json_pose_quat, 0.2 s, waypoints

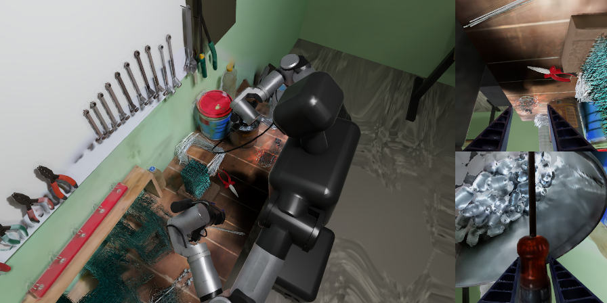R 367 -344 181, 18 -54 -82, 95 -11 28, 34. L 242 185 202, -4 -50 -87, 100 -8 0, 42. Camera 41 475 1211, 25 -46 -85, -88 -48 0
{"right": {"position": [0.367, -0.344, 0.181], "rotation": [0.277, 0.736, 0.609, -0.106], "gripper": 0.034}, "left": {"position": [0.242, 0.185, 0.202], "rotation": [0.176, 0.711, 0.653, -0.191], "gripper": 0.042}}

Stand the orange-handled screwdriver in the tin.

{"right": {"position": [0.368, -0.342, 0.173], "rotation": [0.279, 0.732, 0.612, -0.108], "gripper": 0.010}}
